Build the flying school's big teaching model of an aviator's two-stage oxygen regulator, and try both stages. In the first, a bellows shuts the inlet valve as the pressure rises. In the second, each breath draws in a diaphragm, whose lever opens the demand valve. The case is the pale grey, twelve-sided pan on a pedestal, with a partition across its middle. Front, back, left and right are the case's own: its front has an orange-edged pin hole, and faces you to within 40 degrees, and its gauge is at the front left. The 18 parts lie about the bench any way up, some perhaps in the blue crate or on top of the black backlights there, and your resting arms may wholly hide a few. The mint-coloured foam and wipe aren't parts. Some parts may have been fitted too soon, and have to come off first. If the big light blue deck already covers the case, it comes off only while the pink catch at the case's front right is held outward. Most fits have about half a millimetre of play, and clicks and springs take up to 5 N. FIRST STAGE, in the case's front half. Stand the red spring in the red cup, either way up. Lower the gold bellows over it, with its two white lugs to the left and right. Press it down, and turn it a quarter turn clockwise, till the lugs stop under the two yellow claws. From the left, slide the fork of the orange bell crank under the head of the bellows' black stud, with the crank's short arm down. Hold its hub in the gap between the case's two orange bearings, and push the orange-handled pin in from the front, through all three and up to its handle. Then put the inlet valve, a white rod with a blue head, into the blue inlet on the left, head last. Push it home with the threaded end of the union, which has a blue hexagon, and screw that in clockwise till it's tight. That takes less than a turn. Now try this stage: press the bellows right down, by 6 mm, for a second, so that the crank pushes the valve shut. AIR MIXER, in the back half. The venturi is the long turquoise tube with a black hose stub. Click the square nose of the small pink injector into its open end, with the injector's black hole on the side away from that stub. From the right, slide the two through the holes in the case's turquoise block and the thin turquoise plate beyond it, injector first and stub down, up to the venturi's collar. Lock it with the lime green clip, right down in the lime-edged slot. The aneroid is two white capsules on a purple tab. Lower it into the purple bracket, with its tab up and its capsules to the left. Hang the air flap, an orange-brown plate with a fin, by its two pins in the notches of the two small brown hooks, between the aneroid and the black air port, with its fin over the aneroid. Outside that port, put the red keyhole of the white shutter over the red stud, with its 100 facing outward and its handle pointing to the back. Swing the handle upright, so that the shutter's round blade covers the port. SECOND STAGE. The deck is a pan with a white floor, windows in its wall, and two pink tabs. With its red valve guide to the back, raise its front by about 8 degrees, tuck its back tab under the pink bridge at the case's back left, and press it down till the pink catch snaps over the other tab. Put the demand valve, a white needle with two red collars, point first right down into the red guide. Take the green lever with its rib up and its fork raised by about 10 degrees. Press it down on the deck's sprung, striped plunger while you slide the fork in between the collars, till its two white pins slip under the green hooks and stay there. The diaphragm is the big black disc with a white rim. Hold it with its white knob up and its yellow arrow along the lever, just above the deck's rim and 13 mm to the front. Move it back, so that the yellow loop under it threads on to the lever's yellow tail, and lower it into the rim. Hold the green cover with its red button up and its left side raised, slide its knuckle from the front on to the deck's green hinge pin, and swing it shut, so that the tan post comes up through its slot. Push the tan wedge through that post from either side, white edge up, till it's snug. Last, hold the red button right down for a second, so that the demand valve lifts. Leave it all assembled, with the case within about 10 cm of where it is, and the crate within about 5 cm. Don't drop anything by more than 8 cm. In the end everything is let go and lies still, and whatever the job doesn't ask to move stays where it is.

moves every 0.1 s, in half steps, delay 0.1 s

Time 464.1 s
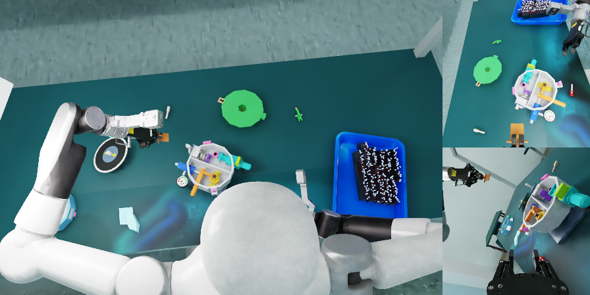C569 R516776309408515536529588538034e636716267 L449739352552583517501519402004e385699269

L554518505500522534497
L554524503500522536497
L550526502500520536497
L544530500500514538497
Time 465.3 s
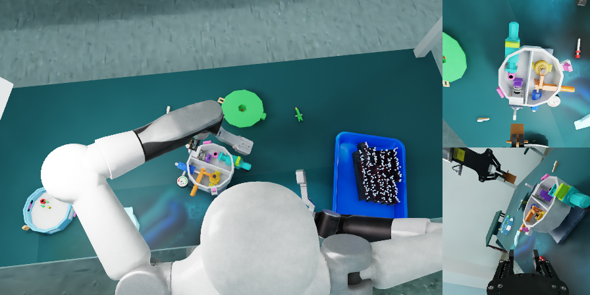C569 R516776309408515536529588538034e636716267 L473759354478597514467506406004e425672305

L524546501504504540497e635482530
L518550499503502528497e609490519
L506540506505502518497
L500536502501502512497
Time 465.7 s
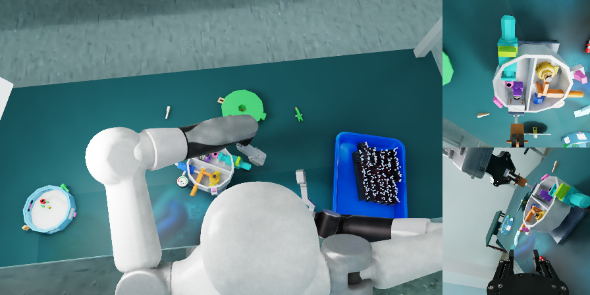C569 R516776309408515536529588538034e636716267 L478769354458589517464501407004e446671311

L502530500500502508497
L500524500e530500501
L498520502e522496499
L496512506
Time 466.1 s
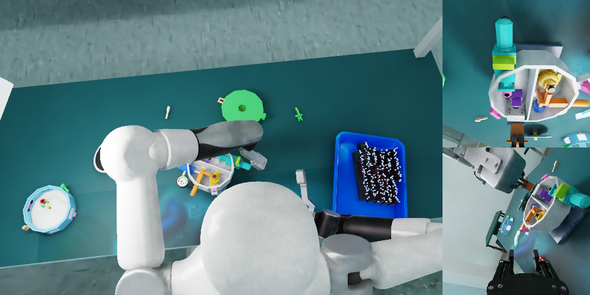C569 R516776309408515536529588538034e636716267 L478775354454587517464499407004e452673312

L496514502
L496516498
L496516500
L498514502
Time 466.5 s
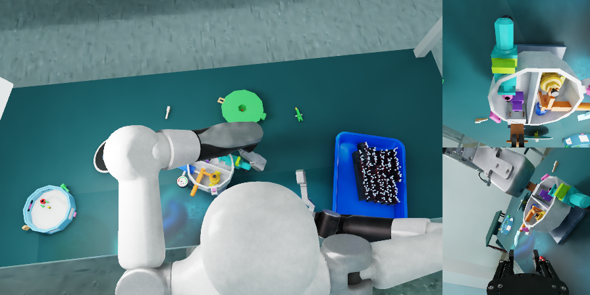C569 R516776309408515536529588538034e636716267 L478778354454587517463499407004e453674313

L498508502
L496502502
L496500502
hold
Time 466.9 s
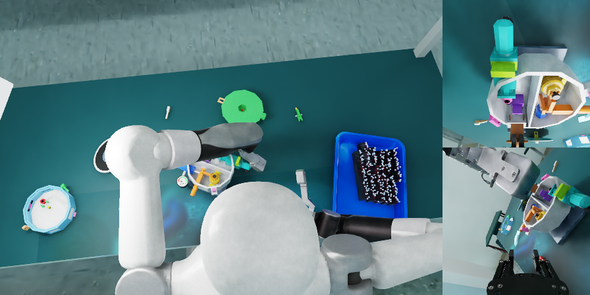C569 R516776309408515536529588538034e636716267 L478779354454587517464499407004e453676313

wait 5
L500506500500500498497
L502512500498500494497
L502516498496500494497
L502516496
L504512498
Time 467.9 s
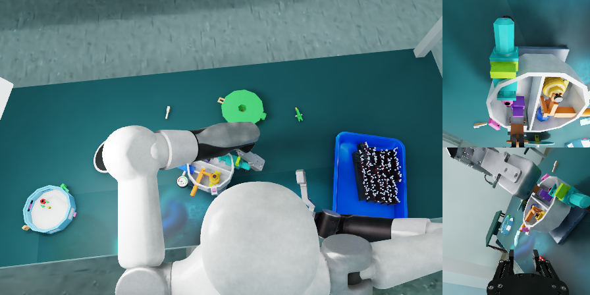C569 R516776309408515536529588538034e636716267 L478781354456588517463499407004e452677313

L504512498
L502514500
L502514498
L500514500
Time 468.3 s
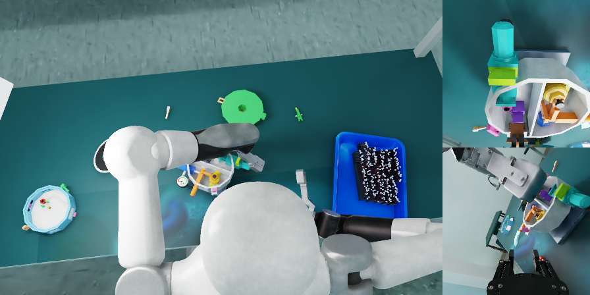C569 R516776309408515536529588538034e636716267 L478784354456589516464499407004e452679314

L500514500
L500512500
L502514500
L500514500
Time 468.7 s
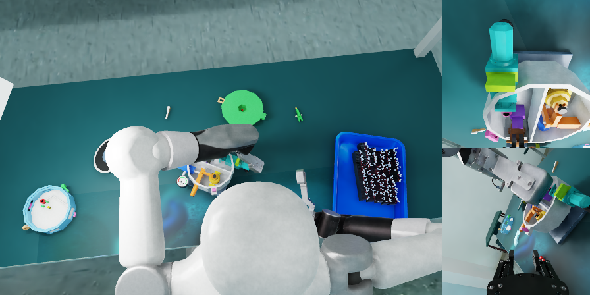C569 R516776309408515536529588538034e636716267 L478787354456589516464499407004e452681315

L500514500
L500512500
L500514500
L500512500
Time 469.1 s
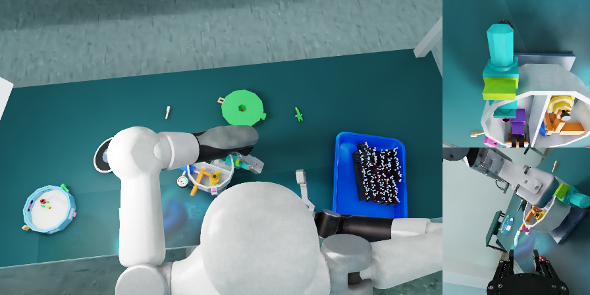C569 R516776309408515536529588538034e636716267 L478789354456589516464499407004e452683315

L502512498
L502506500
L502504498
L500500500
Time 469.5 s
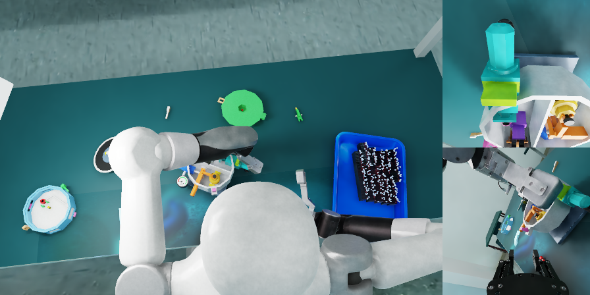C569 R516776309408515536529588538034e636716267 L477791355456588517464500407004e452684315

hold
L500498498
hold
hold
hold
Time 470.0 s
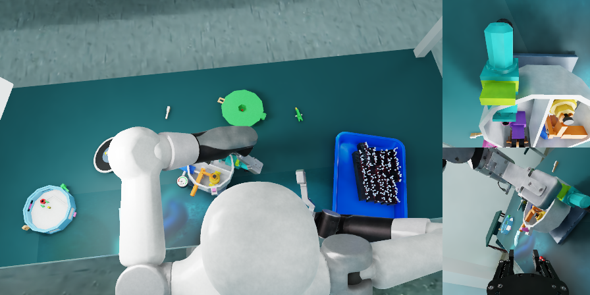C569 R516776309408515536529588538034e636716267 L477790355456588517464499407004e452684315

hold
L500498498500500500514
L500498498500500500509
L500500500500498500506
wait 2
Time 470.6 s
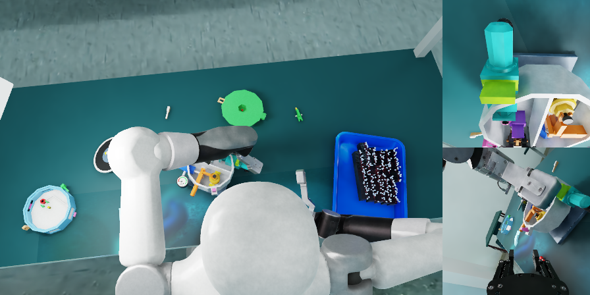C569 R516776309408515536529588538034e636716267 L477790355456588516464499407013e452683315

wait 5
L510480496
L520462493
L514442493
L500432490502498498500
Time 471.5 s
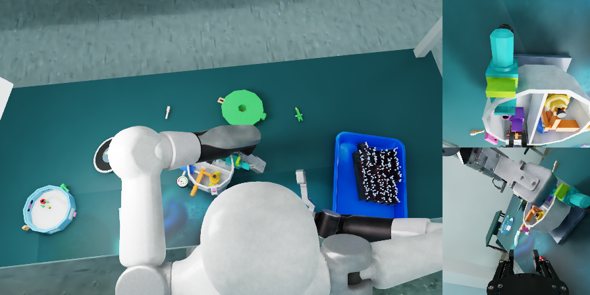C569 R516776309408515536529588538034e636716267 L479785353456588515465499407013e452680314

L469456485504490494517
L443486477504484494517
L431502471500482494511
L453500482500490494500
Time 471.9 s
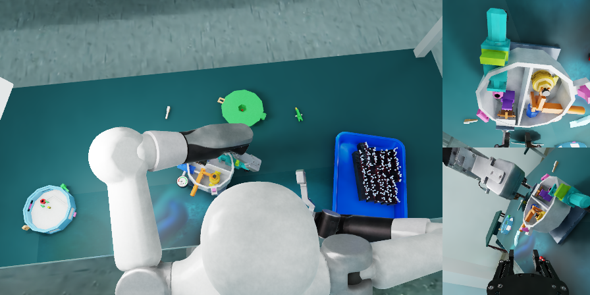C569 R516776309408515536529588538034e636716267 L472779349458590514472501404028e444674312

L451502482502488494500e453486484
L441504477502484494500e443488479
L429502475502484494500
L451504482502488496500
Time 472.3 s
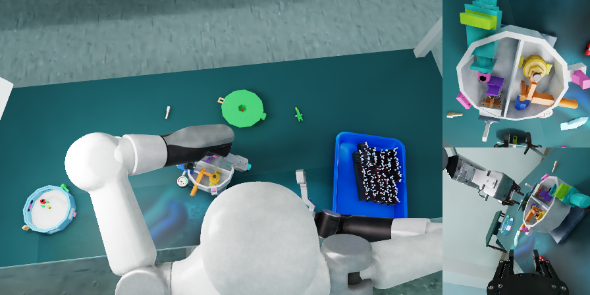C569 R516776309408515536529588538034e636716267 L461780344461591510482503402029e432673309

L451504480502488496500
L441506475502486494500
L429506471500482492500
L451504480500488494500
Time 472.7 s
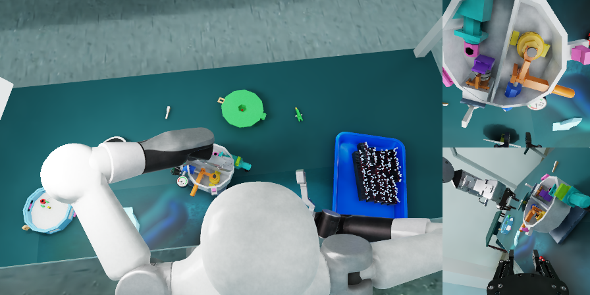C569 R516776309408515536529588538034e636716267 L450781339463593508492505400029e420674303

L453504480502488494500
L441504475502486494500
L431506471502482494500
L453504482502488496500
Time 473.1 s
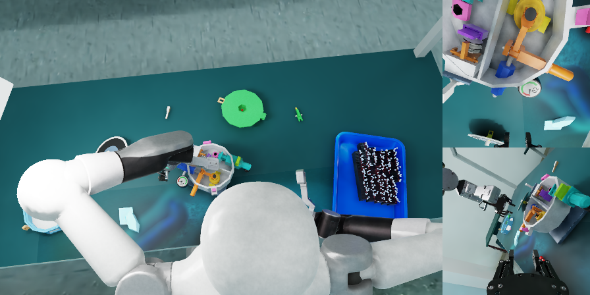C569 R516776309408515536529588538034e636716267 L439782334467594505502506400029e408676296

L453504480502488494500
L441504475502486492500
L431506471502482492500
L453504482502488496500e454526450
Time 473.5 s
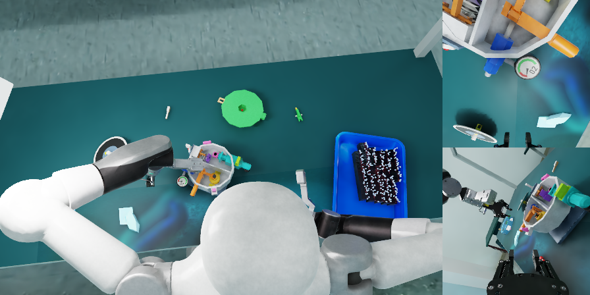C569 R516776309408515536529588538034e636716267 L428783329471596503513507401029e398677286

L455504482502488496500e455534444
L447508472500484492500
L435508467502482492500
L455504480502488494500
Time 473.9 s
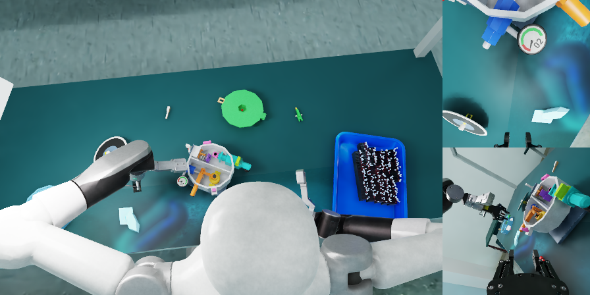C569 R516776309408515536529588538034e636716267 L416784325474596501523507403029e389683273

L457504480502488494500e471538437
L441504475502484494500e468552420
L437510467500480490500
L457506482502486494500
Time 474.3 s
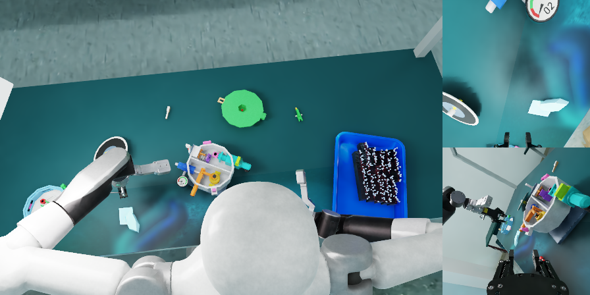C569 R516776309408515536529588538034e636716267 L405785320478597500533507406029e383690259

L455504482502488494500
L441504475502486492500e491552428
L435506471502480492500e496556422
L457508478502486494500
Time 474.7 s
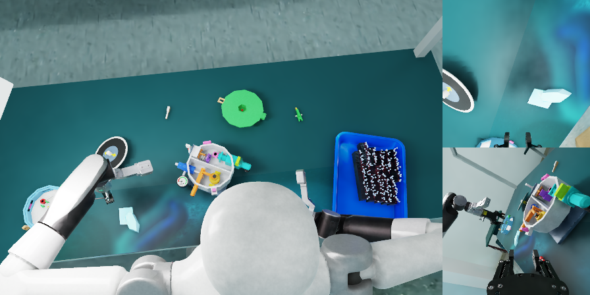C569 R516776309408515536529588538034e636716267 L394785315482598499542507409029e381697246

L455510476502486494500
L441506473502484494500
L431506471502482494500
L453504482502488496500
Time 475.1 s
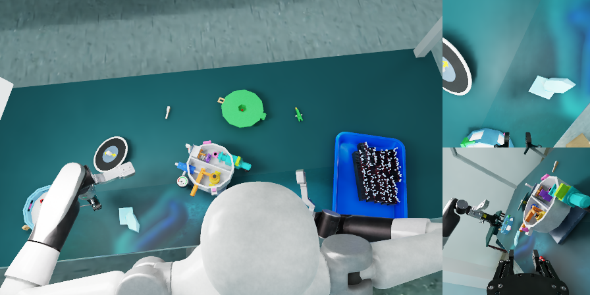C569 R516776309408515536529588538034e636716267 L383787310487599498552505415029e381703236

L453504482502486494500e503498476
L443504477502484494500e503494476
L429508467500482494500
L453506476500488496500
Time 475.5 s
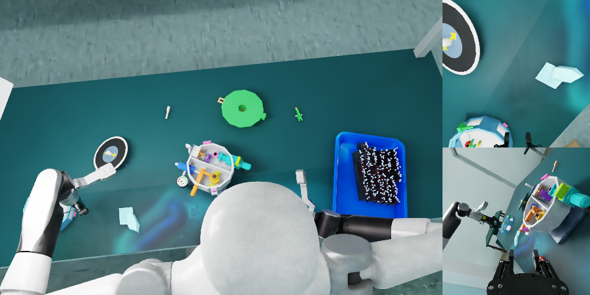C569 R516776309408515536529588538034e636716267 L372788306491600499560504420029e382704231

L453504478502488496500
L441506475502486494500
L431506471502480492500e500488492
L455502482502488496500e500482500
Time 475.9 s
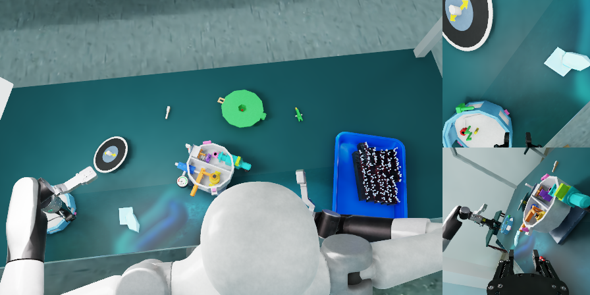C569 R516776309408515536529588538034e636716267 L361789301496600499568502427029e383705228

L461516480498492500500
L465526484500492496500
L465524482500490496500
L471520485500492498500
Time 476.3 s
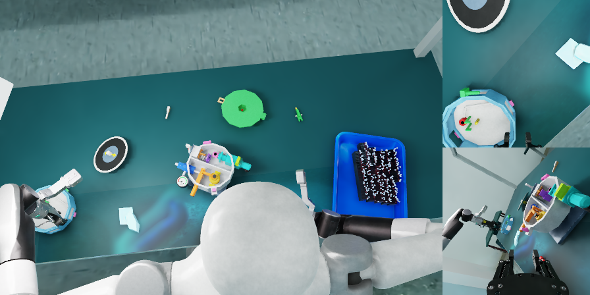C569 R516776309408515536529588538034e636716267 L353792297499600500574500432029e383703228

L482512493
L494514498
L500518500
L500520498
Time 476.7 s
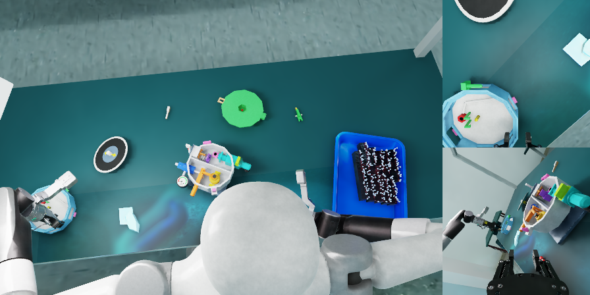C569 R516776309408515536529588538034e636716267 L351795296500600500575500434029e382703229

L498518498e497488512
L498516498e497488512
L498516494
L498516498
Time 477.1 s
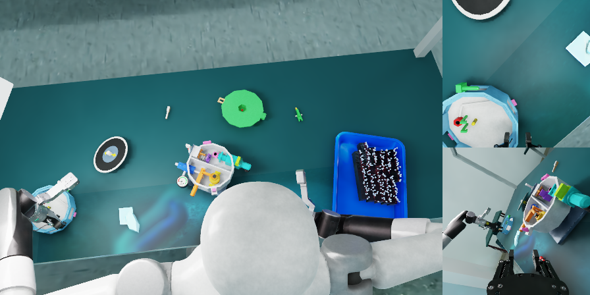C569 R516776309408515536529588538034e636716267 L351798296500600500575500434029e382701231

L498510500
L500504498
hold
hold
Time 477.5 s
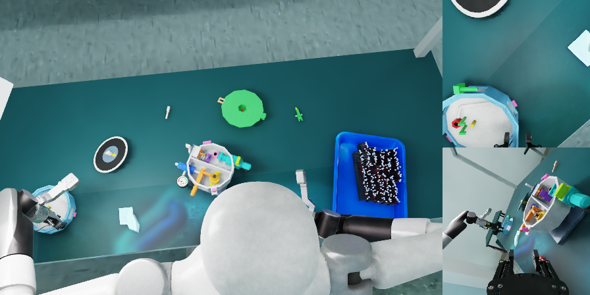C569 R516776309408515536529588538034e636716267 L351800296500600500575500434029e382701232

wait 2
L498514502
L498522504500498500500
L500522504
L500516502
L500512502
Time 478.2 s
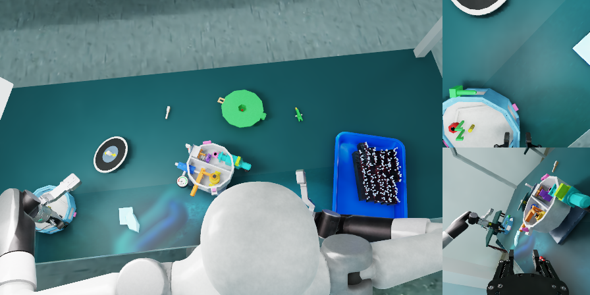C569 R516776309408515536529588538034e636716267 L350804297500600500576500435029e382701234

L498514502
L498514500
L500514498
L500512500
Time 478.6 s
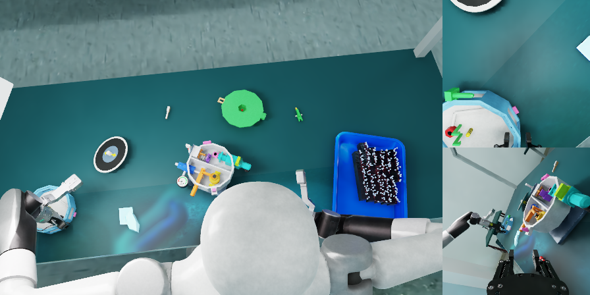C569 R516776309408515536529588538034e636716267 L350806297500600500576500435029e381701236

L500506500498500500471
L500502500500500500471
L500500500500500500483
L500500500500500500490
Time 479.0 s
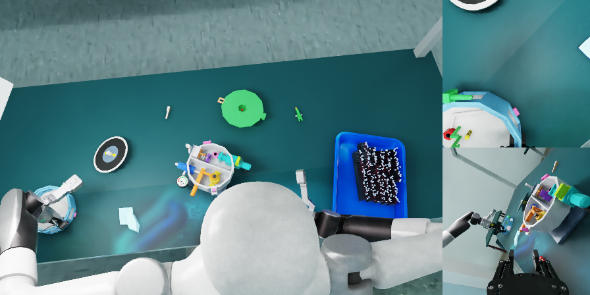C569 R516776309408515536529588538034e636716267 L350807297500600500576500435011e381701237

L500500500500500500490
L500500500500500500490
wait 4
R500496508508498500500 L500478500
R499492516516496501500 L500456500
R497486530524494501500 L505440522506500498490
R494484534530492501500 L512436539510500496490
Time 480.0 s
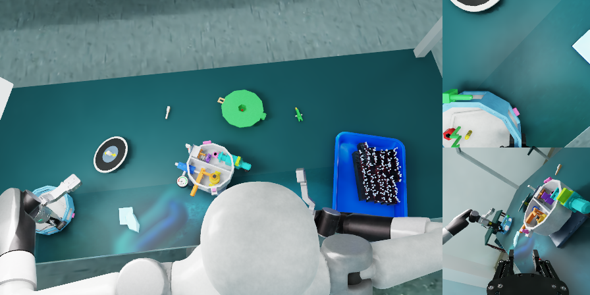C569 R516776311407512535528584545034e636717268 L351802296500600499576499435011e382701234

R495488526522494501500 L508454532508502498490
R497490524516496501500 L512468543510504496490
R497488526520494501500 L521472557514504493490
R495486528524492501500 L527468569516506493490
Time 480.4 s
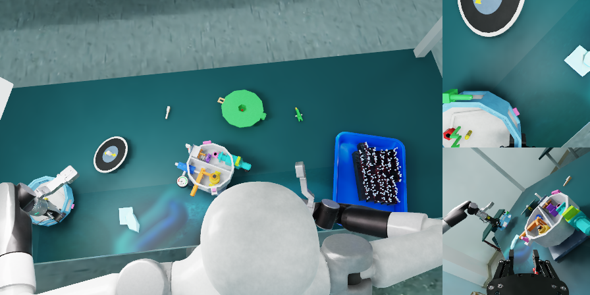C569 R516774316406507532526576559034e635719270 L354794304503600505575501434011e382701233

R495490520516496501500 L514478545510504496490
R497490520514496501500 L518478545510504494490
R497490522520494501500 L525474555514504493490
R497488526522494501500 L531470568516506493490
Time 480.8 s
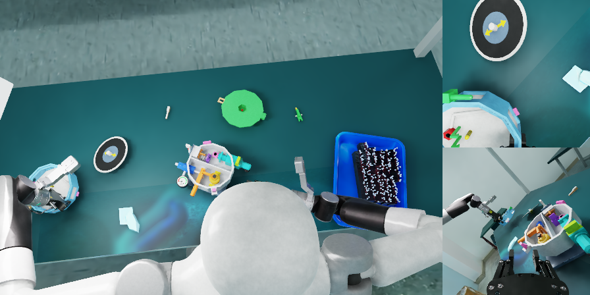C569 R515772320404503529523568570034e634720272 L358790313508599513573503432011e381701235

R495492518514496501500 L520480543510504496490
R497492514510498500500 L524482541508506496490
R497492514512498501500 L538478552510508492490
R497490516514496501500 L545474562512510491490
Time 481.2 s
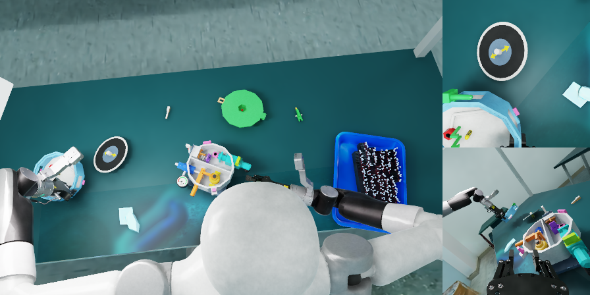C569 R515771323404500526521561577034e633722274 L364786323514597520571504429011e381701238

R498492510508496500500 L526482539508506494490
R498496506 L530484535506508496490
L544480544508510492490
L556476553510512490490
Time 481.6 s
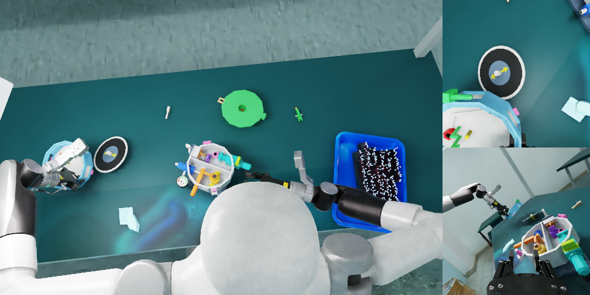C569 R515770324403499525520557580034e632722275 L372783331520595524567505426011e381700242

L534484534506508496490
L537484532506508496490
L550478538506510494490
L562474545508514492490
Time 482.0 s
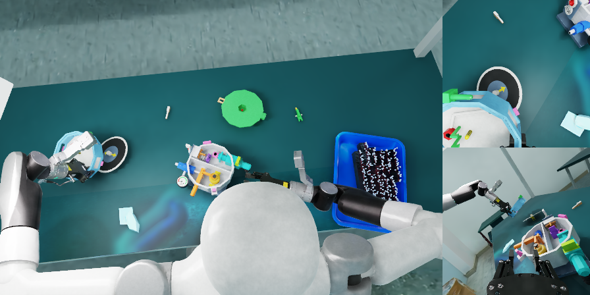C569 R515770325403499525520557580034e632722275 L381780338526593526562505422011e381700246

L541482532506510494490
L539484528504508496490
L550478534504512496490
L564474541506516494490
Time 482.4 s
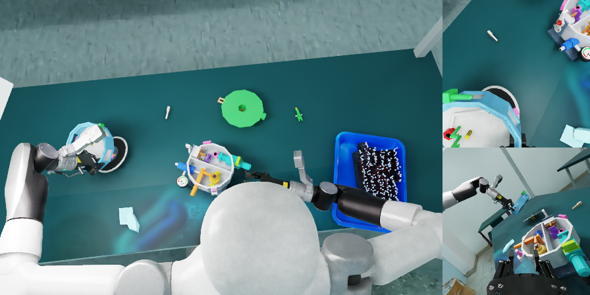C569 R515770325403499525520557580034e632722275 L390777344531591527556505418011e381699250

L543480526504510496490e501510516
L541482522504510496490e501512514
L555484523502512494490
L569476527504516494490
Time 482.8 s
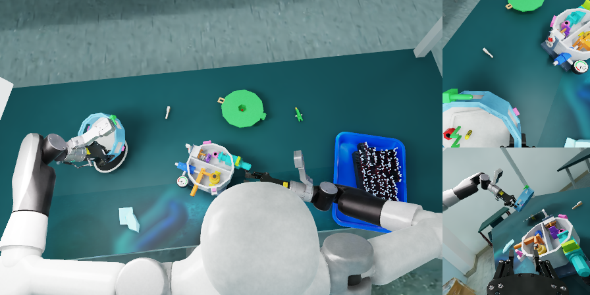C569 R515770325403499525520557580034e632722275 L400773350536589527550506413011e381700255

L545480520504510496490
L545480518504510498490
L557474521504514498490
L571468525504518496490
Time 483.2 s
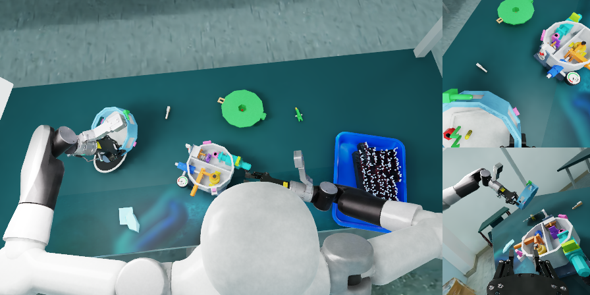C569 R515770325403499525520557580034e632722275 L410770353540588525542506410011e382699259

L545478516502512498490
L545480512502512498490
L559476513502514498490
L573470515504518498490
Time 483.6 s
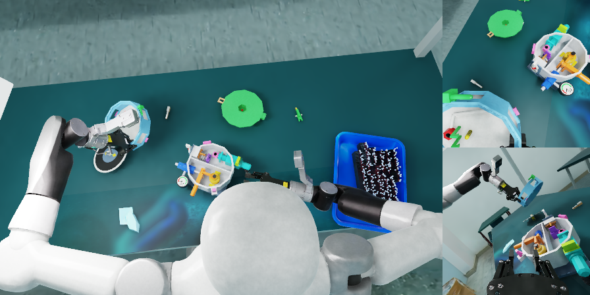C569 R515770325403499525520557580034e632722275 L421766356544587522534506406011e383699264

L547478512504512498490
L546478508502512500490
L560474505500516502490
L576470506502520502490
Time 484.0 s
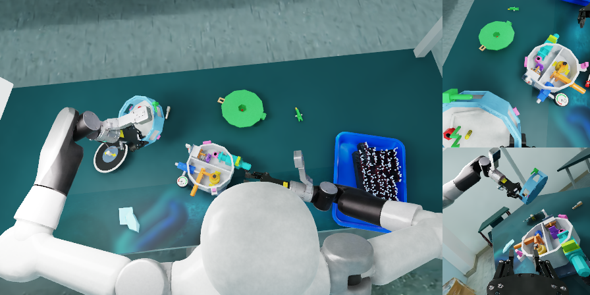C569 R515770325403499525520557580034e632722275 L432762358546587518525507403011e385698269

L548478506502512500490
L546480500502512500490
L558478497502516502490
L574474493502520504490e518472535
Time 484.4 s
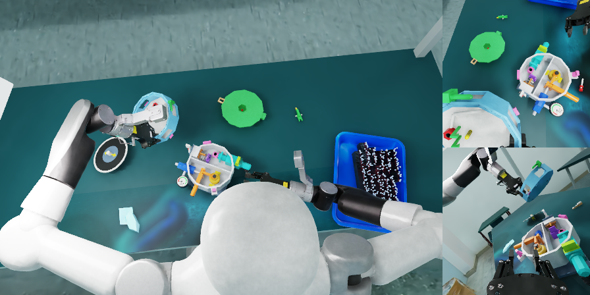C569 R515770325403499525520557580034e632722275 L443759358547587513515507401011e387696274

L546480498502514504490e515472523
L542482492500514506490
L557482485500518506490
L571482479500522508490
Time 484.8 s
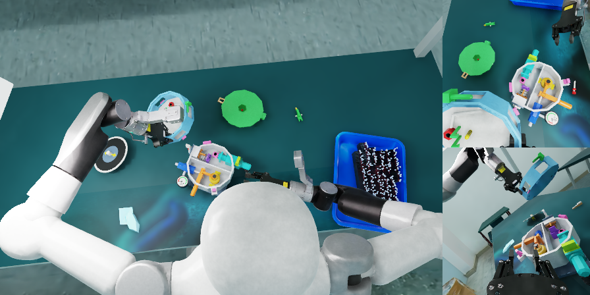C569 R515770325403499525520557580034e632722275 L454755356545589508503507400011e390692280

L545486488500514506490
L543488482500514506490
L553490470497518512490e525462525
L564488463497522514490e534454534
